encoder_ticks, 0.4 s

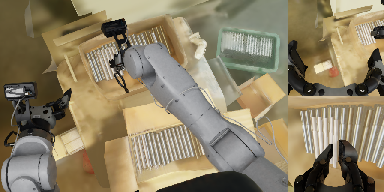R joints -44 -99 64 -52 -65 19 62, 542 28 58, 34 30 -89, 12 -95 -28, 10. L joints 89 -85 -93 -127 77 -7 -63, 457 233 245, 81 -15 -56, -16 -99 2, 121. Camera 227 28 1170, 16 -4 -99, -26 -97 0
1546,918,2773,1461,1304,2269,2752,10,3064,1083,993,600,2925,1973,1331,121

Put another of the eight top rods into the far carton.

1549,915,2774,1468,1305,2268,2748,0,3064,1083,993,600,2925,1973,1331,121
